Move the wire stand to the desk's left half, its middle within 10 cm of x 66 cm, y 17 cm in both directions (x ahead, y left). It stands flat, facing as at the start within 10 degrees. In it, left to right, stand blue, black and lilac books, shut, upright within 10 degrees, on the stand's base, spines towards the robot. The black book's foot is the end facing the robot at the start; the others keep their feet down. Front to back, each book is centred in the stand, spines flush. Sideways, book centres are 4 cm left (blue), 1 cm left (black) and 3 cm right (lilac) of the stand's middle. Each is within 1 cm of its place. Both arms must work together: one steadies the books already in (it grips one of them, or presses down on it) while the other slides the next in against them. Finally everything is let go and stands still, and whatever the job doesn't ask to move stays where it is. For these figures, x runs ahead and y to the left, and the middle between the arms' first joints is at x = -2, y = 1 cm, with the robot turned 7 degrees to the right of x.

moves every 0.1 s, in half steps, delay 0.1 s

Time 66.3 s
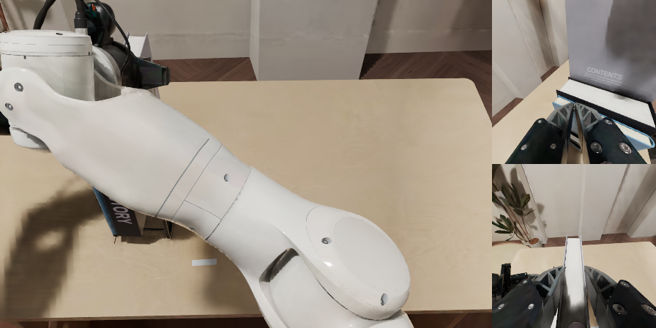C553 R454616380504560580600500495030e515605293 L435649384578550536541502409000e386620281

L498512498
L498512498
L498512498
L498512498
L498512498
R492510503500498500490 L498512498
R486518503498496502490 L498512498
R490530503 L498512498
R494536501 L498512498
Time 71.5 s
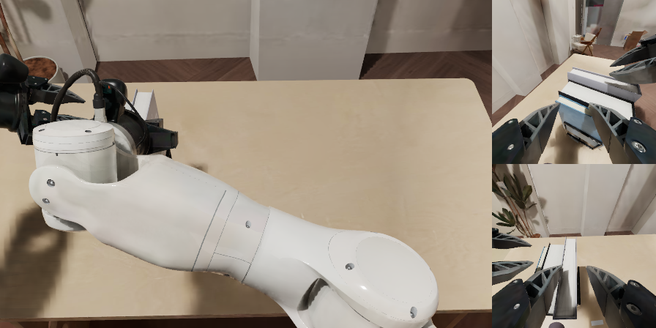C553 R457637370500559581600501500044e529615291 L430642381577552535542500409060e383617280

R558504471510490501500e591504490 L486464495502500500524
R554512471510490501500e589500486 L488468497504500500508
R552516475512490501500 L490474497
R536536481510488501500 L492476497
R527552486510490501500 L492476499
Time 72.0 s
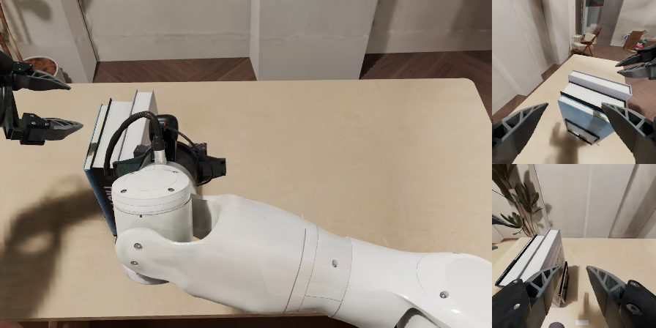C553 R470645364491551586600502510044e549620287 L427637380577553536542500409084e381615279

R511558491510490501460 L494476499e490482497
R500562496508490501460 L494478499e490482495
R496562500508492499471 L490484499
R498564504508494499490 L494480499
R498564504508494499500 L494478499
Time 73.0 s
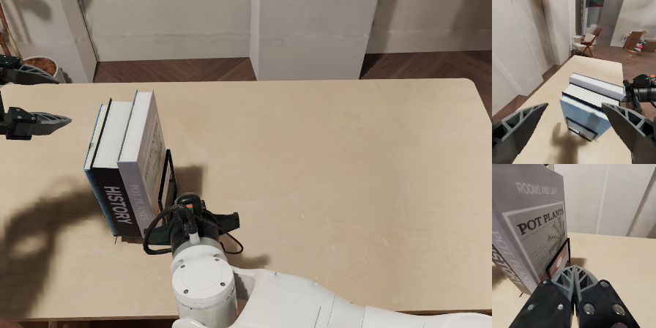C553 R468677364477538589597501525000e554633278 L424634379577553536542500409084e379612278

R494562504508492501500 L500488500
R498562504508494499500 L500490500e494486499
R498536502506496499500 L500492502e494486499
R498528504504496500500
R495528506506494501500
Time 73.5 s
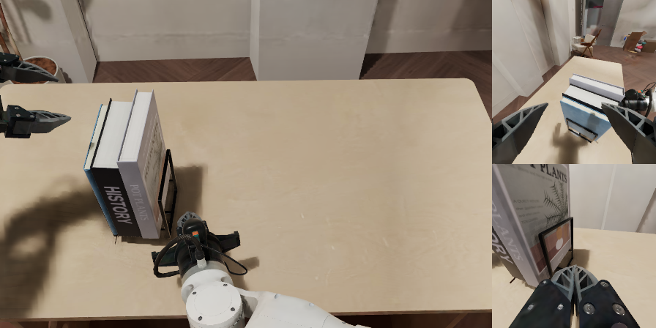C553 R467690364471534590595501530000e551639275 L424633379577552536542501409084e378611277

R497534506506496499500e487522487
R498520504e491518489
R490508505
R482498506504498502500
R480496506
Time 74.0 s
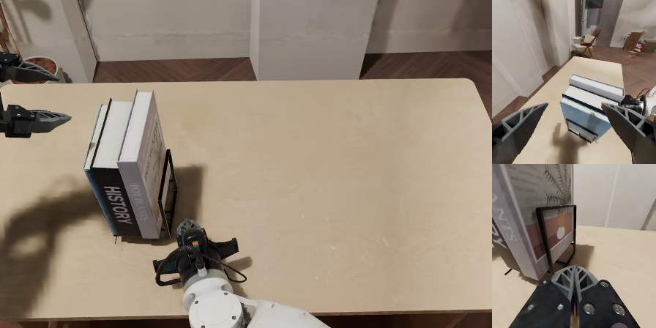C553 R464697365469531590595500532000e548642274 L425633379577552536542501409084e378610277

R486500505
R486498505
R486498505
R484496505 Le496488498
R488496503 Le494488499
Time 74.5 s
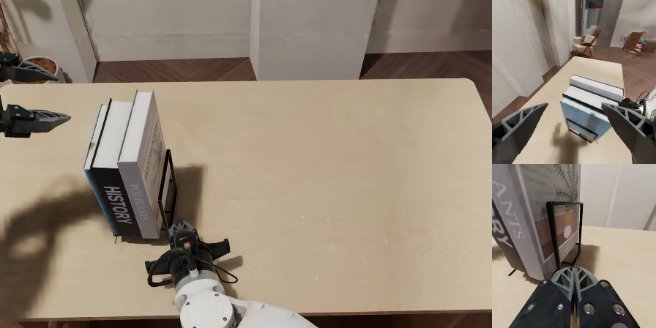C553 R461698365469531590595500533000e545643274 L425632379578552536542501409084e378610277

R494494503
R500492504
R498490504
R498490504
R500492504
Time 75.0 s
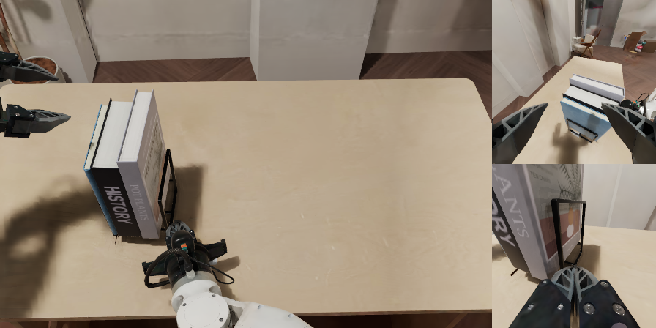C553 R461698365469531590595500533000e544643274 L425633379577552536542501409084e378609277

R500494504
R500496502
hold
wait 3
R491498507502498500500
R483498510
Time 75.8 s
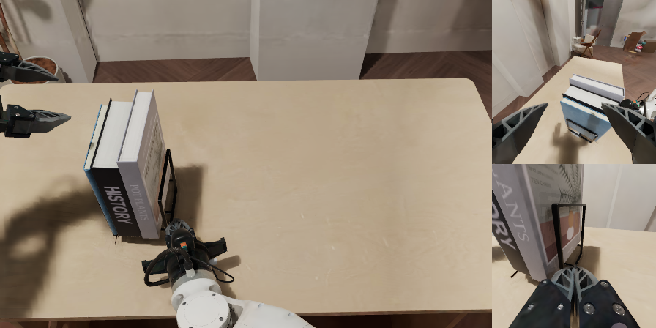C553 R460698366468530590594500533000e542643274 L425633379577552536542501409084e378609277

R478498506500506500500
R478500502500512502500
R474504496500514502500
R471506492500514500500
R469504493498514500500
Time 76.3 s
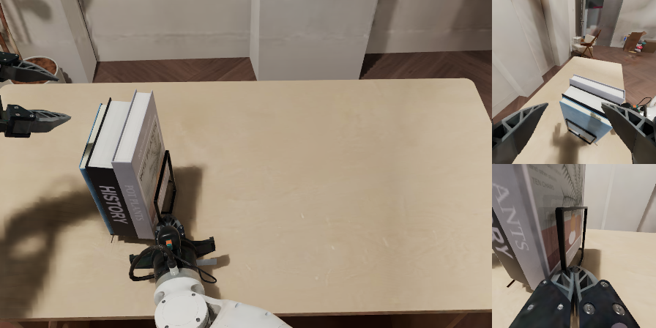C553 R456697367478529593597500523000e534645274 L425633379577552536542501409084e378609277

R471502492498516500500
R473504492498516500500
R471504492500514500500
R482504496500508500500
R484504495498506500500
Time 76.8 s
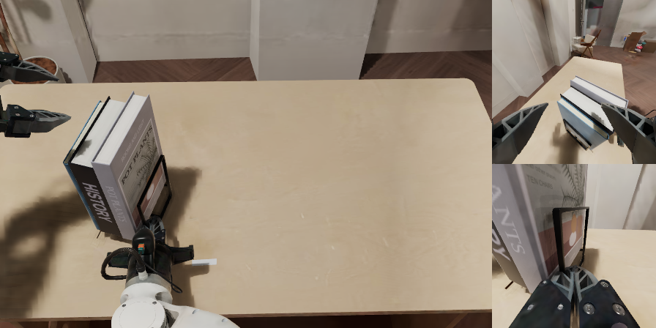C553 R450697366491529595600500510000e520646273 L425633379577552536542501409084e378609277

R488504497498510500500
R482504496500510500500
R481504494500508500500
R481504494498508500500
R482502496498510502500
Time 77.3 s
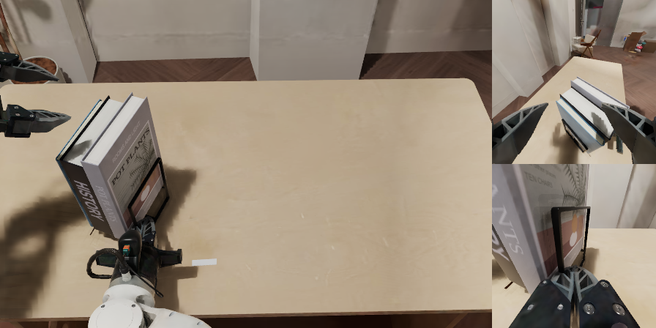C553 R447697366499529596600500501000e513646272 L425633379577552536542501409084e378609277

R486502495500506502500
R494504497
R500504498
R498504498
R498504496
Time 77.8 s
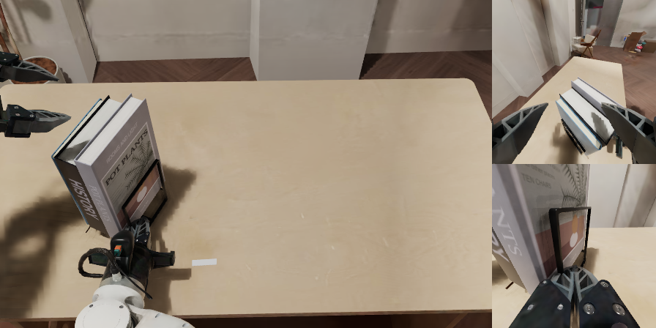C553 R446697366501529596600501499000e510646271 L425633379577552536542501409084e378609277

R498502496
hold
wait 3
R518494478
R537488459
R536478451
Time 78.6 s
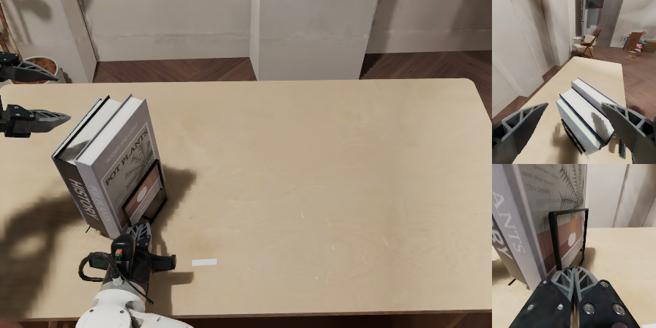C553 R451695360501529596600500498000e516647271 L425633379577552536542501409084e378609277

R522464448
R514458449
R516456452e545516484
R516454452e540522476
R520462448
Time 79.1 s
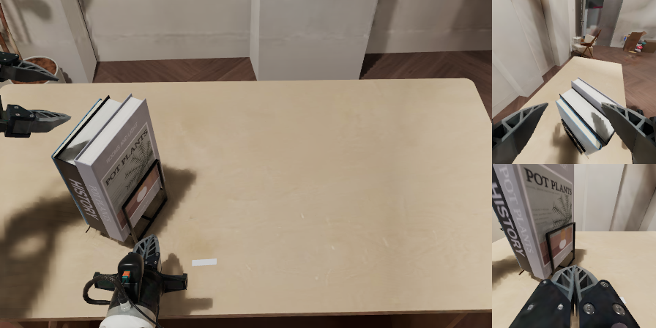C553 R454685348501529596600500499000e528650270 L425633379577552536542501409084e378609277

R510478471
R501494492
hold
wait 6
R500500500500500500540
R500500500500500500540
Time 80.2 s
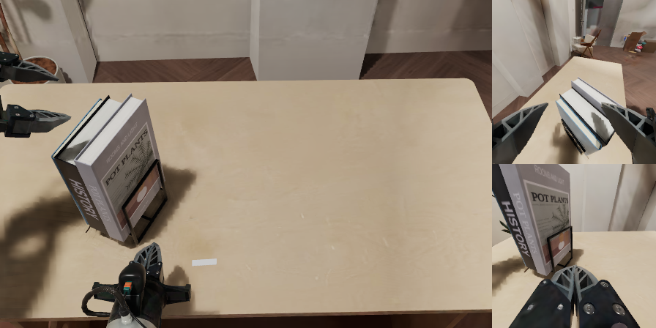C553 R456683344500529596600501499021e531651268 L425633379577552536542501409084e378609277

R500500500500500500540
R500500500500500500540
R500500500500500500540
R500500500500500500526
R500500500500500500509
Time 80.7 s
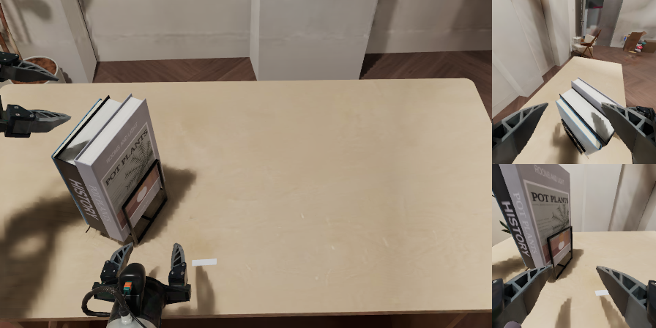C553 R456683344500529596600501499083e531651268 L425633379577552536542501409084e378609277

hold
hold
hold
hold
hold
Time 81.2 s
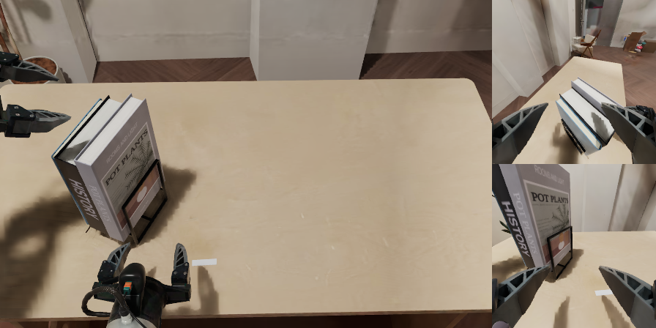C553 R456683344500529596600501499084e531651268 L425633379577552536542501409084e378609277

hold
hold
hold
hold
hold
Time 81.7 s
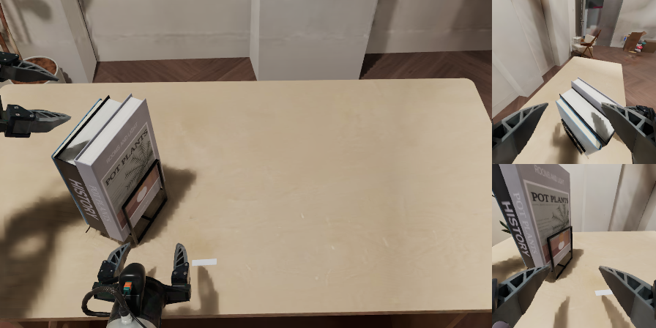C553 R456683344500529596600501499084e531651268 L424633379577552536542501409084e378609277

hold
hold
hold
hold
hold
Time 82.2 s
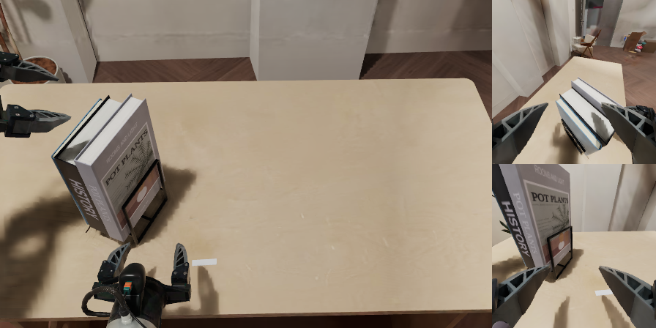C553 R456683344500529596600501499084e531651268 L424633379577552536542501409084e378609277

done
